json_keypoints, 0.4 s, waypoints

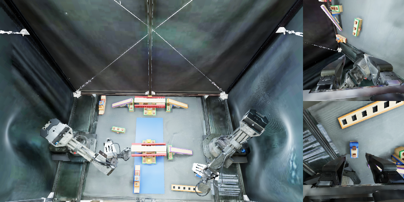R -157 -323 80, -4 3 -100, 36 93 2, 53. L -11 243 182, 71 21 -67, -67 -6 -74, 56. Camera -248 -11 1233, 45 0 -89, 1 -100 1
{"right": {"points": [-153.0, -327.4, 200.1, -170.6, -357.5, 79.6, -144.1, -289.3, 80.9]}, "left": {"points": [-96.8, 217.6, 261.6, -36.7, 241.3, 153.5, 14.4, 245.5, 209.6]}}

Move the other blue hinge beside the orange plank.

{"right": {"points": [-150.1, -329.9, 186.8, -163.4, -363.7, 66.7, -136.7, -295.1, 66.9]}, "left": {"points": [-96.8, 217.6, 261.6, -37.2, 241.1, 153.0, 14.8, 245.4, 210.1]}}
